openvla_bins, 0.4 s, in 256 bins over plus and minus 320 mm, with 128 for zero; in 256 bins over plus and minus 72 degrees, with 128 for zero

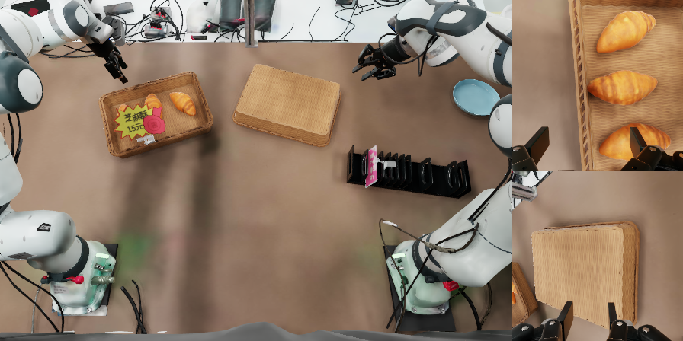R 351 -328 1075, -51 22 83, 81 46 36, 40. L -497 -365 1217, 28 51 81, 26 77 -58, 88. Camera 1075, 0 -43 -90

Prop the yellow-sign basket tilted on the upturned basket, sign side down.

128 128 128 128 128 128 117 121 128 132 128 126 121 254
